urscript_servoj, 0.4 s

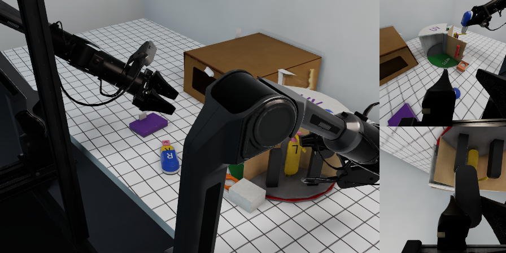R joints -13 99 -62 82 60 55, 421 -208 191, 54 73 -42, -84 53 -15, 46. L joints -47 61 -29 58 3 -60, 240 87 190, 67 -56 -50, -65 -76 -2, 61. Camera -207 -587 626, 51 68 -53, 80 -60 0
servoj([-0.2248, 1.7325, -1.0850, 1.4375, 1.0551, 0.9660]) # right
rq_move(138) # right
servoj([-0.8190, 1.0690, -0.5034, 1.0209, 0.0504, -1.0406]) # left
rq_move(99) # left

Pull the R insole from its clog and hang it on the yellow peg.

servoj([-0.2026, 1.8760, -1.1569, 1.3972, 1.0386, 1.0889]) # right
rq_move(254) # right
servoj([-0.9236, 1.1522, -0.5764, 0.9005, 0.2794, -1.2053]) # left
rq_move(98) # left
